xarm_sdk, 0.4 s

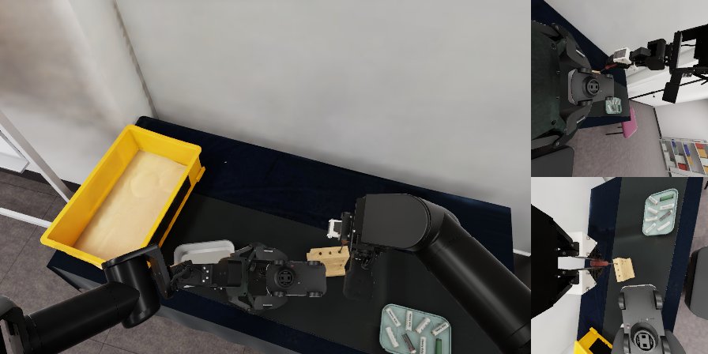R 608 -52 189, 38 5 -93, -14 99 0, 21. L 444 51 220, 38 -82 -43, -92 -28 -26, 76. Camera 179 20 1058, 51 17 -84, 31 -95 0
right.set_servo_cartesian([607.6, -52.0, 189.3, -179.7, 22.2, -171.9])
right.set_gripper_position(221)
left.set_servo_cartesian([443.8, 51.1, 220.1, -148.6, -59.6, -100.7])
left.set_gripper_position(783)

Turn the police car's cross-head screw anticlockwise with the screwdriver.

right.set_servo_cartesian([609.0, -50.9, 213.4, -179.8, 22.4, -171.8])
right.set_gripper_position(2)
left.set_servo_cartesian([443.8, 51.1, 219.9, -148.5, -59.7, -100.7])
left.set_gripper_position(367)
